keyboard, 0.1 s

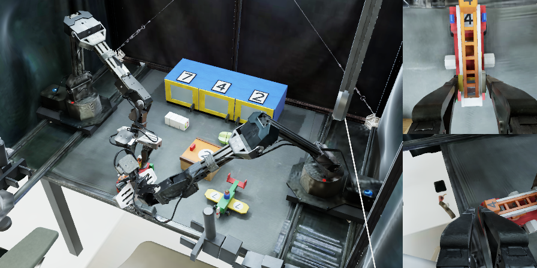R -259 1001 844, -69 45 57, 64 0 77, 4. L -213 1013 952, -17 93 -32, -90 -1 43, 35. Camera 1076, 0 68 73, 100 0 0

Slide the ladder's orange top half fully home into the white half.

R> x1 L> r1 s1 x35
